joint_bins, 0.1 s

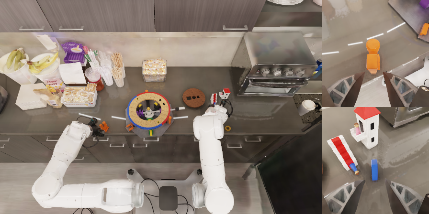R joints -145 98 68 -92 -149 -2 3, 579 -371 65, 58 -34 -74, -51 -86 0, 32. L joints 75 7 -60 -99 -73 40 -25, 425 423 52, 45 -21 -87, -42 -91 -1, 31. Camera -111 26 1234, 51 1 -86, 1 -100 -1

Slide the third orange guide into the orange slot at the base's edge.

128 128 128 128 128 128 128 103 129 123 127 130 132 129 128 100
